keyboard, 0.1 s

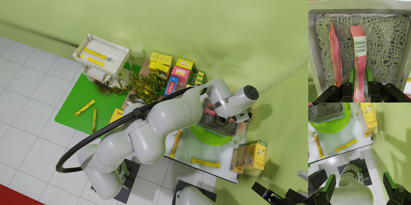R 386 627 -94, 15 97 21, 82 0 -57, 91. L 398 951 277, 0 100 1, -37 1 -93, 25. Camera 1134, 0 93 36, 100 0 0

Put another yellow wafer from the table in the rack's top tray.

L> a1 r16 s5 x1
